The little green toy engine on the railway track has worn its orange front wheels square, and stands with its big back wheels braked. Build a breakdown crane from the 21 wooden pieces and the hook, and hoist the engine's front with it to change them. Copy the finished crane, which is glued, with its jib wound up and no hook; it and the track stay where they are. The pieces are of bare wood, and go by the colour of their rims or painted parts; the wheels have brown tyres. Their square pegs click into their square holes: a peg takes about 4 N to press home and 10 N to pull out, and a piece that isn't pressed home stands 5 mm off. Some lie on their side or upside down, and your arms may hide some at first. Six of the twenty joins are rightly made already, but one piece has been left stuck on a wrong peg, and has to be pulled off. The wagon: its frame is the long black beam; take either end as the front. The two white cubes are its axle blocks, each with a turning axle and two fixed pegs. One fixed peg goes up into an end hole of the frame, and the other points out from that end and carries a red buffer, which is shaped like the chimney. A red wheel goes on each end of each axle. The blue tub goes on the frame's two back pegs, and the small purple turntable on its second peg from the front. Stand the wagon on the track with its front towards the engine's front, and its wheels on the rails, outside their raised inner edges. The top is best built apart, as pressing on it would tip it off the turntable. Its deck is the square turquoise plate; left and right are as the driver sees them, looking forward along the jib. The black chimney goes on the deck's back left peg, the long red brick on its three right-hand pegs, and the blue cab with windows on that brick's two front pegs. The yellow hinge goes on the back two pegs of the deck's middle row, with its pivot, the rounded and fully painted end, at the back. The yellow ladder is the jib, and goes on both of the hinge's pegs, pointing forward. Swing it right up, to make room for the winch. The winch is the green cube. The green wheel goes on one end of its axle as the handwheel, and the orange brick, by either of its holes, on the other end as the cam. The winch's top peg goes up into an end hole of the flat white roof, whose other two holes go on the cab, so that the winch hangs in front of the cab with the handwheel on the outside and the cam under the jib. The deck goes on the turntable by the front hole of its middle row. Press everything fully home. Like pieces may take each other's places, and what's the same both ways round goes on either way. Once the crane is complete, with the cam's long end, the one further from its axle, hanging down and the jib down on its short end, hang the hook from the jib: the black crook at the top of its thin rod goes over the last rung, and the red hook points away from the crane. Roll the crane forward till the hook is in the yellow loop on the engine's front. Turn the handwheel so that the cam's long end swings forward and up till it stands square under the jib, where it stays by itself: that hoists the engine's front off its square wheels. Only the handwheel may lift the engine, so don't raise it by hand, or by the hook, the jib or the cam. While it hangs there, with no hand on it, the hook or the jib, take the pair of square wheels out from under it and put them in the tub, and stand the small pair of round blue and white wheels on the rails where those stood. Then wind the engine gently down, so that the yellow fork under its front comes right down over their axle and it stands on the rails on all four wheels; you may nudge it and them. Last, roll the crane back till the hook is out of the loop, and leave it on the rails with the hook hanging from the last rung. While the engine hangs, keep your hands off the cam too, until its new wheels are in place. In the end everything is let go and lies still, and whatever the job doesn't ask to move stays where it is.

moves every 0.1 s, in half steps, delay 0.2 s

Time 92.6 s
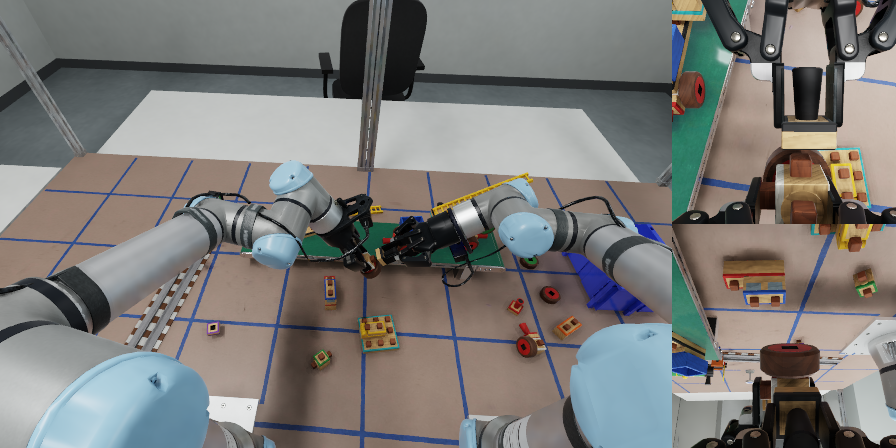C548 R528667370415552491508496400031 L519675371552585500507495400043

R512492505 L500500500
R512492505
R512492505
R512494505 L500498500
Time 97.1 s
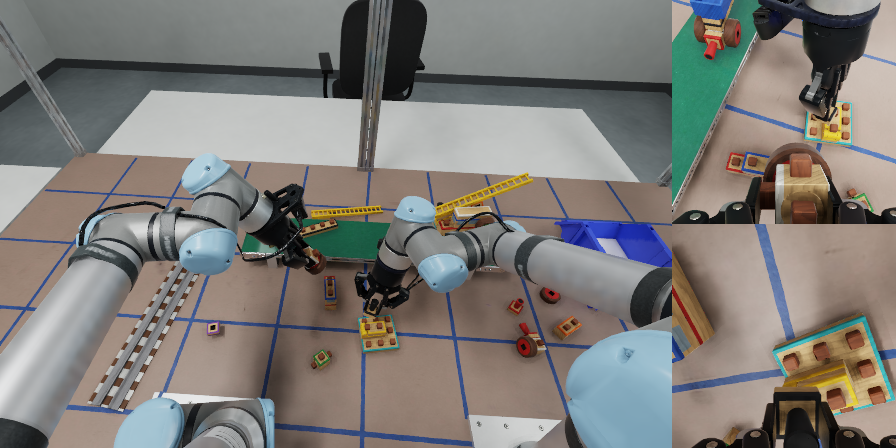C548 R523706356482597483596513475031 L486662365551585509524495403043

R487518507524458480490
R492510505513476489490
R496504502507488493490
R498502500504494498490
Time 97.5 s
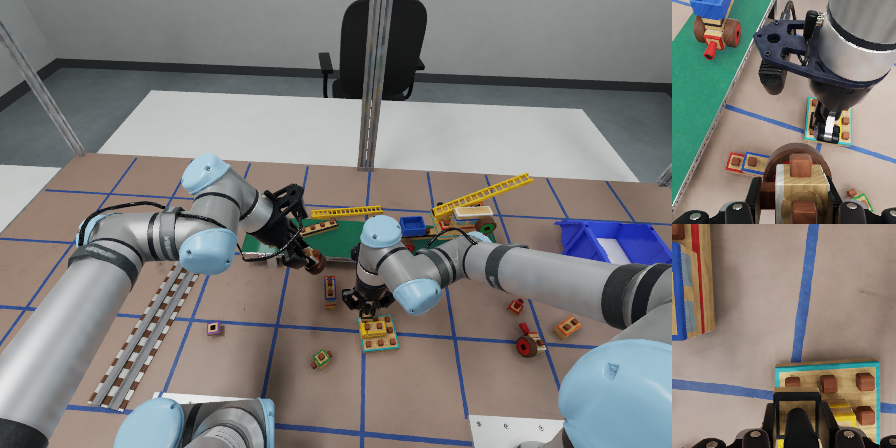C548 R521710356500600498600501507031 L486662365551585508524495403043

hold
hold
hold
hold
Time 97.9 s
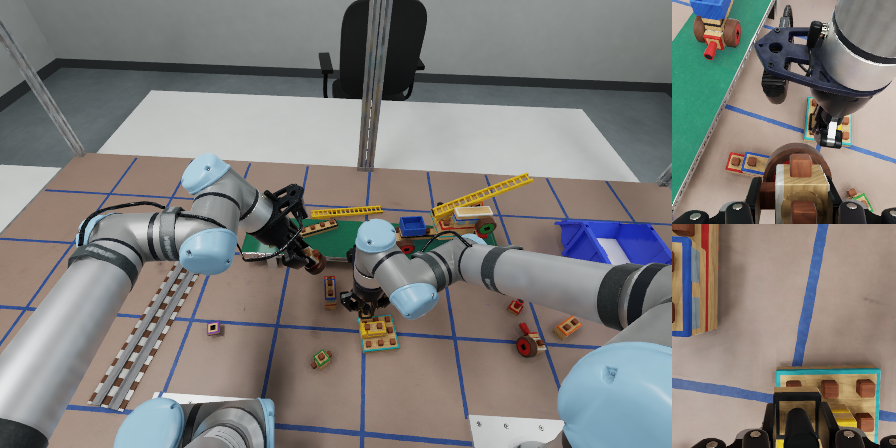C548 R520711357502600500599498511031 L486662365551585508524495403043

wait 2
R500506502
R500512502
R502518502
R502522502
R502520502
R502518502
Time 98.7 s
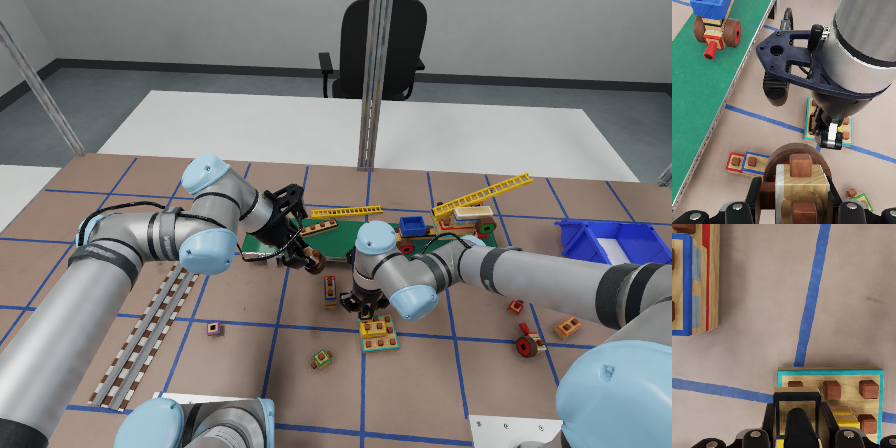C548 R520712356501600500599499511031 L486662365551585508524495403043

R502518502
R502518502
R502516502
R502516502
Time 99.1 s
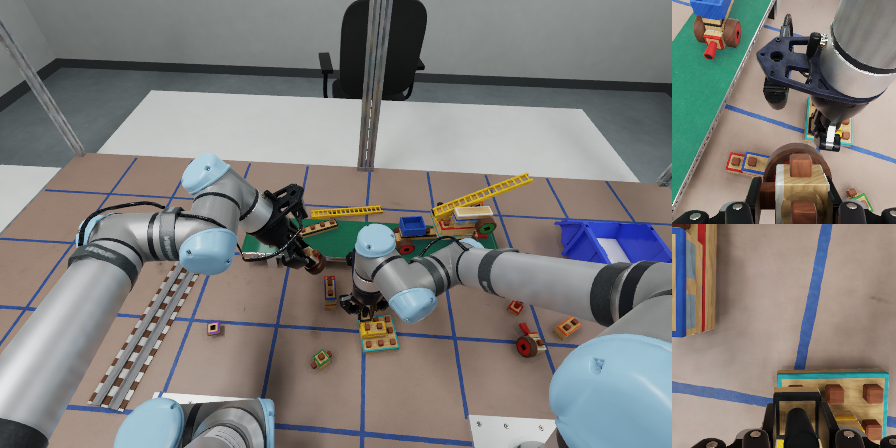C548 R520714356501600500599499511031 L486662365551585508524495403043

R504514502
R504514502
R504512502
R502510504
